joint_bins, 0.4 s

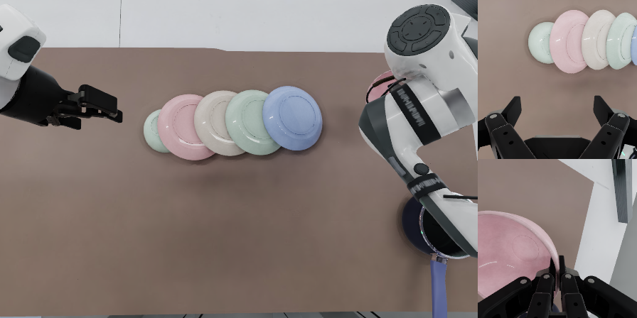R joints -1 31 12 -77 -47 104 11, 734 -443 192, 14 -61 -78, 18 -76 63, 6. L joints -36 10 27 -88 -20 99 -8, 606 253 292, 1 -26 -96, 7 -96 26, 88. Camera 459 6 755, 17 -2 -99, 0 -100 2

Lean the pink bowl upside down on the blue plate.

164 143 119 127 82 108 159 0 128 128 128 128 128 128 128 255
